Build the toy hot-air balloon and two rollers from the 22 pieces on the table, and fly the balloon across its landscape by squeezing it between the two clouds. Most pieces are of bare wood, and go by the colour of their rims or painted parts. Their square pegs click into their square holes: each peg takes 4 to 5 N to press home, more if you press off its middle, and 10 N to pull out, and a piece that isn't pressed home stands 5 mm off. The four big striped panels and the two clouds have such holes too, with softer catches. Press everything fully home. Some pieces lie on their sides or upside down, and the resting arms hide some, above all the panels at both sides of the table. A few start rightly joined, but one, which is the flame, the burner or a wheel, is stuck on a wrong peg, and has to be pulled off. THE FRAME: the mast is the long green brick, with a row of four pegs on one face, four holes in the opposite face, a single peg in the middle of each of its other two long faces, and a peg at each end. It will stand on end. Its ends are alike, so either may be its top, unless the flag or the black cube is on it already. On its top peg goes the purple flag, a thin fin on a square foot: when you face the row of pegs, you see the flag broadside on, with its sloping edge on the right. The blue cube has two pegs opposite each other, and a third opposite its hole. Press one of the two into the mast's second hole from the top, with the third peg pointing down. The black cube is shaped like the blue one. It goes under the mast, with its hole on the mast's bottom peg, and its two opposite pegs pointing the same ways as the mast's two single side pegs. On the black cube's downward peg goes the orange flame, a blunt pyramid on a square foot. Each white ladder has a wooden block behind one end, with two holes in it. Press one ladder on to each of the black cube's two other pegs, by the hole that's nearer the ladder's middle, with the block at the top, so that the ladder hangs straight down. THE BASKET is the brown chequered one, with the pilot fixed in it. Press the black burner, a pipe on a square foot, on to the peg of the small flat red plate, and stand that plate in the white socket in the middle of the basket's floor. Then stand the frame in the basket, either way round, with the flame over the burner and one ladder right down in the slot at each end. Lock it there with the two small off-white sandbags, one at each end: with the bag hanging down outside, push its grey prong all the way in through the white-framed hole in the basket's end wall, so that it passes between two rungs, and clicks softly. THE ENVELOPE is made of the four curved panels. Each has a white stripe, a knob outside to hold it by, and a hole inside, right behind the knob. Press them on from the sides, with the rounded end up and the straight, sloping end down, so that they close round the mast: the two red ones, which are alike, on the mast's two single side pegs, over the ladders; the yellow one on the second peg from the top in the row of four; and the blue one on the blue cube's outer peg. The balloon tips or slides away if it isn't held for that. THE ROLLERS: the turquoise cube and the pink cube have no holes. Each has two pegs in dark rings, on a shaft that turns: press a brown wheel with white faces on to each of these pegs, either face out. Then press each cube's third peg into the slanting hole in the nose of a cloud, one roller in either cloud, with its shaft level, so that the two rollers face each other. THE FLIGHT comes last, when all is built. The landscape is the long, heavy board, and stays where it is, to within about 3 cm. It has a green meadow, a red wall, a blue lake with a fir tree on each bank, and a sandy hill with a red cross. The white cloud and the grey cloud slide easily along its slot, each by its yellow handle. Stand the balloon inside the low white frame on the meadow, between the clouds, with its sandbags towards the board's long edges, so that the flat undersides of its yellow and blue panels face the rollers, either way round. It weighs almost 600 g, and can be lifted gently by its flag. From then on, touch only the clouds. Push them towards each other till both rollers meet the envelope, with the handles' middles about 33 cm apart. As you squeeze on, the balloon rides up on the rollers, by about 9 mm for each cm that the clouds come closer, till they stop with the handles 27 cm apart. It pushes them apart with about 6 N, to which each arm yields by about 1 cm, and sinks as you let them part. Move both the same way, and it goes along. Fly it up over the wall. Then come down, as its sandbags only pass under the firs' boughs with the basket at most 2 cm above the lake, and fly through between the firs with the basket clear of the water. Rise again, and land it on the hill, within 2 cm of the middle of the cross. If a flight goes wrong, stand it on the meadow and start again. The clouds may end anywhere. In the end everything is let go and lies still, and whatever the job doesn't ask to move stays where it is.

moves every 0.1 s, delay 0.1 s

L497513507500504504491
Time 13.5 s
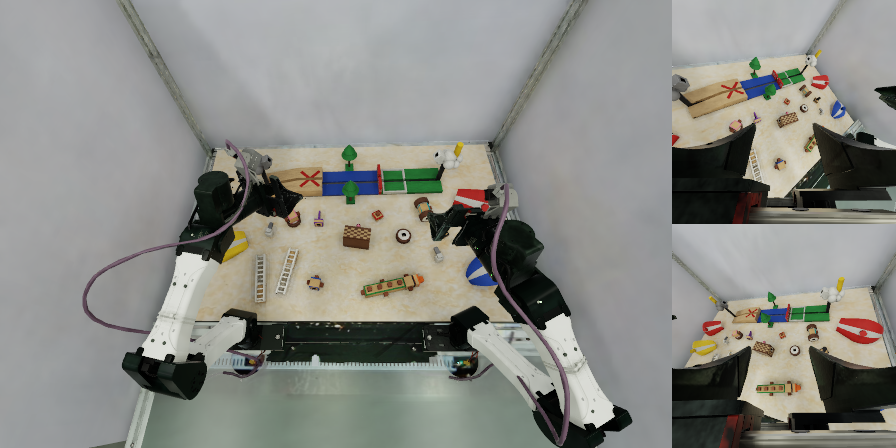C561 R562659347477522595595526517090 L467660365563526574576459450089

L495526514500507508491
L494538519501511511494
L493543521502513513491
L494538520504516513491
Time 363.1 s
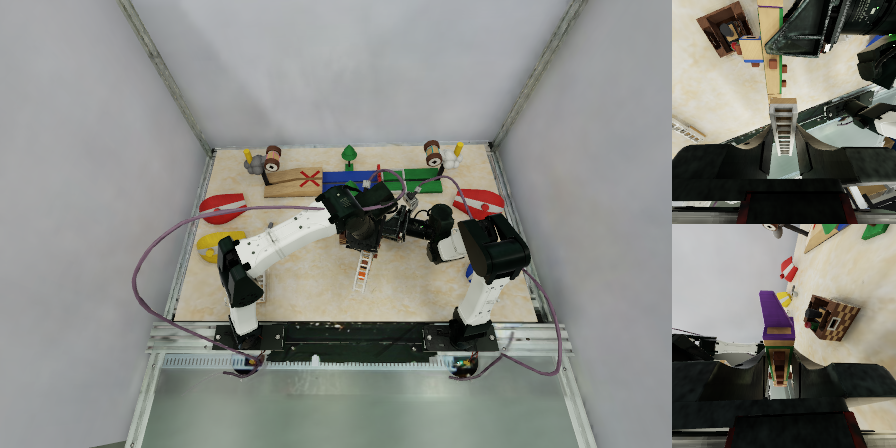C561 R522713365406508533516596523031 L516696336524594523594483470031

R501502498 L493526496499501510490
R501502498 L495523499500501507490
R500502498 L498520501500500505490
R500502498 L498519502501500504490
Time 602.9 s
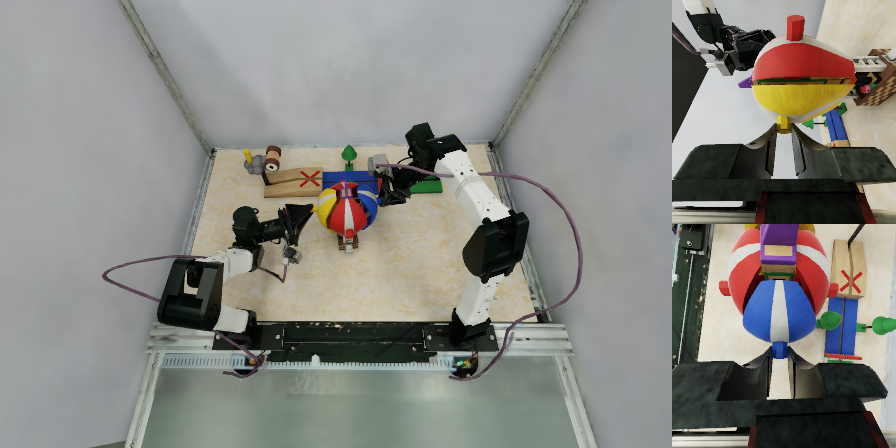C561 R524689375425566494490498599022 L480691369598500521500600497022

R500502500
R500502500
R500502500
R500502500
hold
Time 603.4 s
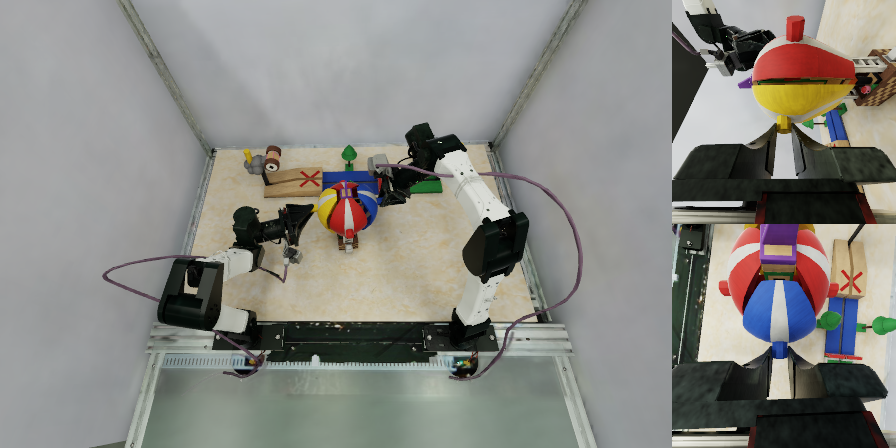C561 R524689375425566494490498599022 L480691369598500521500600497022

hold
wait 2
R500500499 L501500500
R499500499 L502500500
L502500500
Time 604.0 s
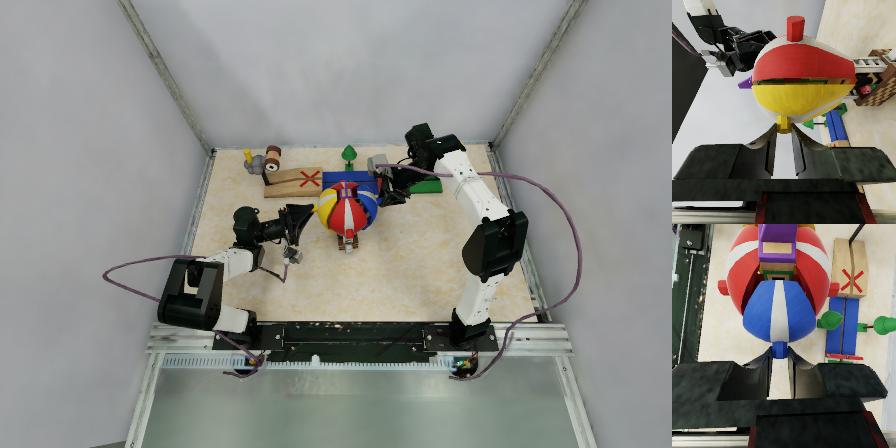C561 R524690375425566494490498599022 L480691369598500521500600497022

R498500499 L502499500
L502499501
L502499501
hold
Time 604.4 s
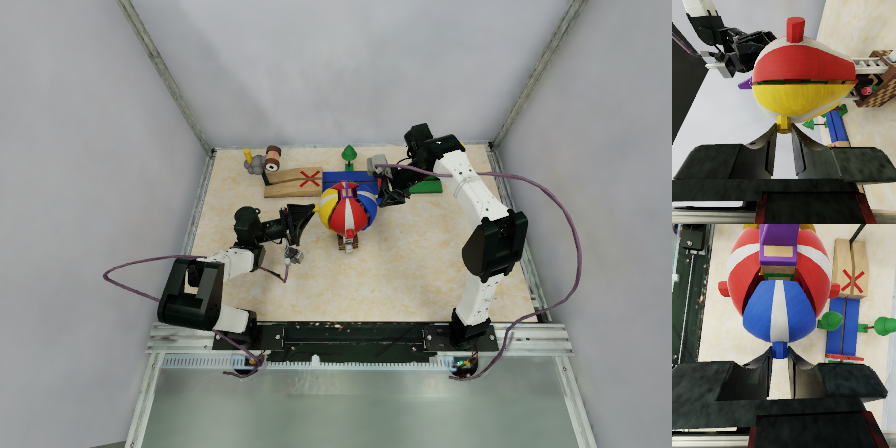C561 R524690375425566493490498599022 L481690369598500521500600498022

hold
hold
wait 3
R499500500
hold
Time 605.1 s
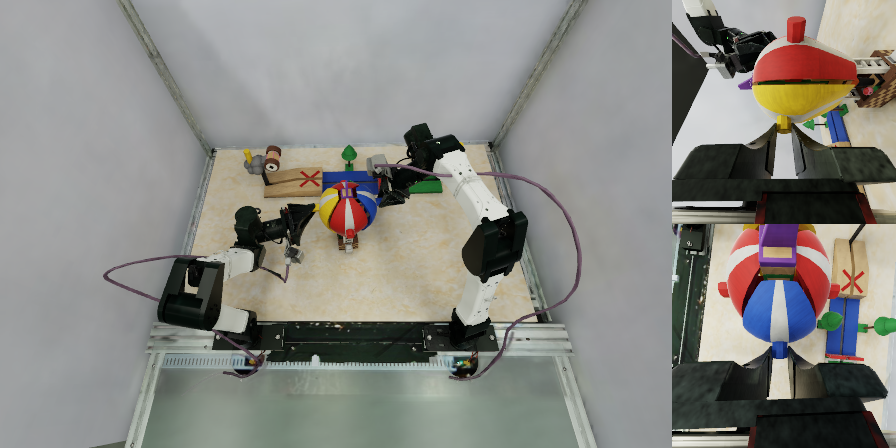C561 R523690375425566494490498599022 L481690369598500521500600498022

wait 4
R499500499
hold
R498500499
R498500499
R498500499
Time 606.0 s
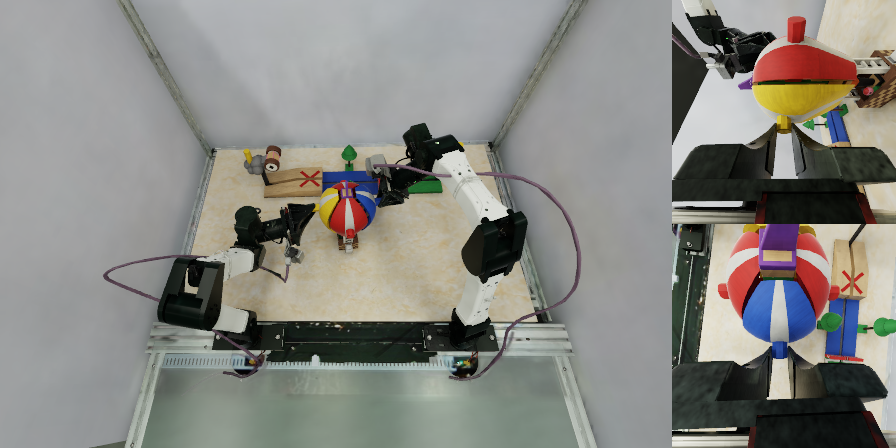C561 R523690375425566494490498599022 L481690369598500521500600498022

R498500499
hold
hold
hold
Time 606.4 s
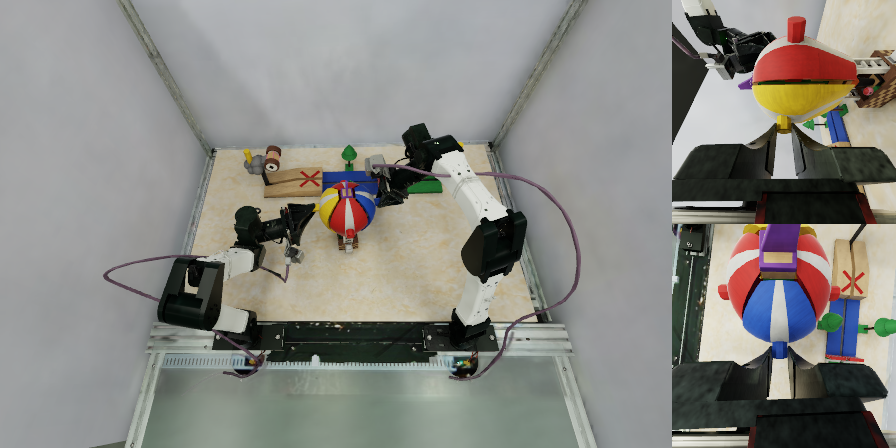C561 R522690375425566493490499599022 L481690369598500521500600498022

hold
R496499499 L502501499500501500490
R493499498501499502490 L505501497
R489497496500498503490 L509500495500503500490
R485496494500496505490 L513500492499505500490
R479493490499495507490 L517500489499508500490
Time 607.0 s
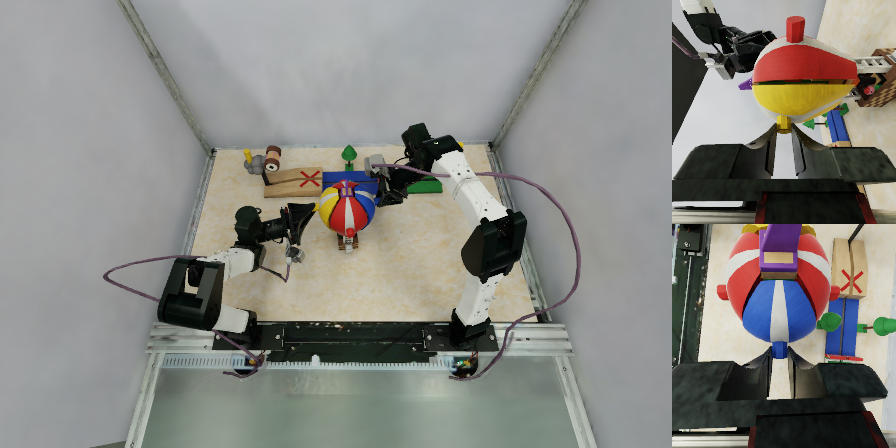C561 R522690375426567494491498600022 L481690370598500522500600498022

R473491487499493509490 L521500485499510500490
R467488483498491511490 L524500481500513499490
R463485482498490514490 L524499478500515499490
R466485483498490514490 L523498477501515499490
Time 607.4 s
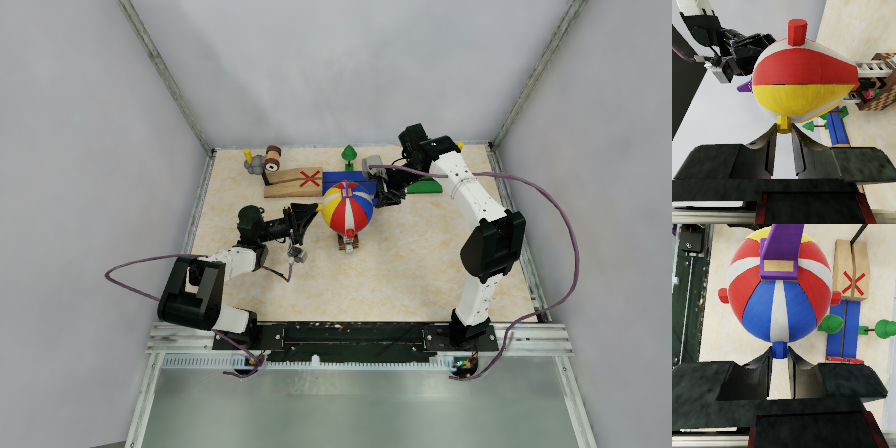C561 R521690375426567494490499600022 L483690370598500521501600497022

R466485483498490514490 L523498477501515500490
R466485483498490514490 L523498477501515500490
R466485483498490514490 L523498477501515500490
R474488487499492511490 L517499482501512500490
R480491490499494509490 L513499485501509500490
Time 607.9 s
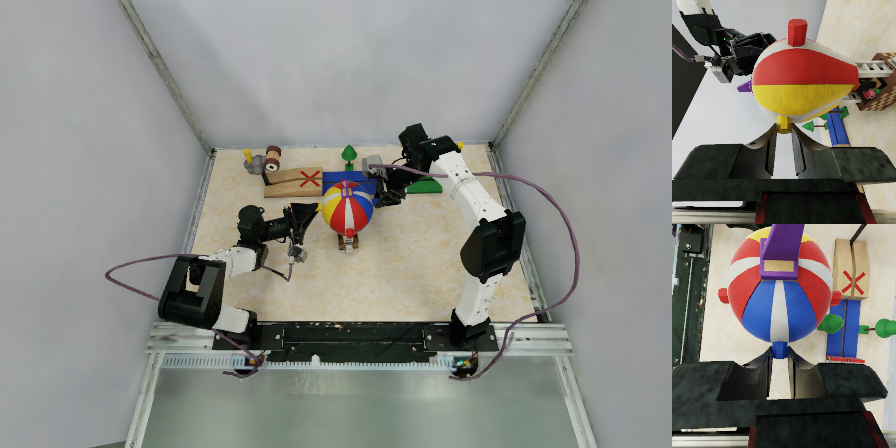C561 R521690375426567494491499600022 L483690370598500521501600497022

R484492492500495508490 L509500488501507500490
R488494494500496507490 L507500490501506500490
R488494494500496506490 L507500491501505500490
R491495496500496505490 L505500493501504500490
R494496497501497504490 L503500494501503500490
R496497498501498503490 L501500496500502500490
R498498499 L499500497500501500490
R501499501501499502490 L497501499500500500490
R502500501501500501490 L497501500
L498501499
L499500498
L499500498
L499500498
L499501498
L499501498
L499501498
L500501498
